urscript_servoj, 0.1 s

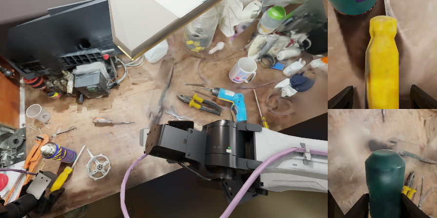R joints 60 80 73 -60 21 -17, 211 -67 231, 50 13 -86, 83 -34 43, 30. L joints 38 91 32 -26 28 83, 221 383 16, 34 -33 -88, -71 -70 -2, 58. Camera 97 -9 700, 39 -14 -91, -34 -94 0
servoj([1.0474, 1.3994, 1.2722, -1.0410, 0.3722, -0.2898]) # right
rq_move(169) # right
servoj([0.6673, 1.5921, 0.5577, -0.4611, 0.4878, 1.4461]) # left
rq_move(89) # left

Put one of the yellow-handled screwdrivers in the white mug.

servoj([1.0348, 1.2756, 1.2600, -1.0591, 0.4837, -0.2074]) # right
rq_move(255) # right
servoj([0.6585, 1.5932, 0.5578, -0.4586, 0.5118, 1.4320]) # left
rq_move(91) # left
